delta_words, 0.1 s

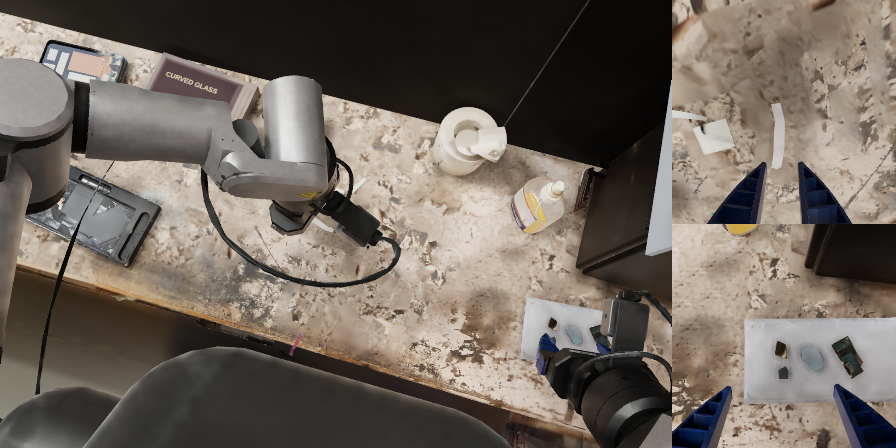R 318 803 34, 8 89 44, 98 0 -18, 69. L -41 862 237, 1 100 -2, -53 -1 -85, 21. Camera 905, 0 97 25, 100 0 0

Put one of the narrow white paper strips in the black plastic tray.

R right 0 tipaway 0 open 1 L right 7 up 1 near 1 tipaway 1 cw 3 close 1
